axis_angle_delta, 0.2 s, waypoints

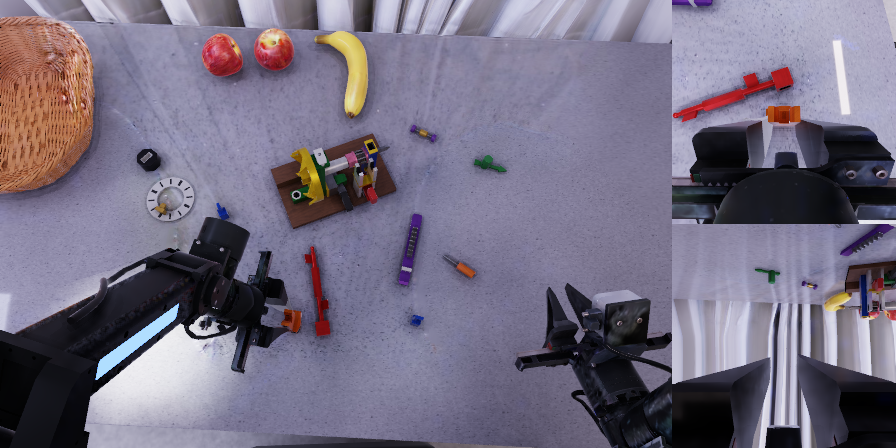R 258 -288 190, 91 9 -41, -10 99 1, 21. L 260 71 40, -11 -49 -86, -97 22 0, 24. Camera 156 -5 766, 34 -1 -94, -3 -100 0

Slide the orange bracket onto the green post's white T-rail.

right position: 0.0 0.0 0.0; rotation: 0.88 0.47 -0.02 0.1; gripper: 2.0
left position: -0.2 -0.1 2.5; rotation: -0.20 -0.16 -0.97 3.1; gripper: 1.0
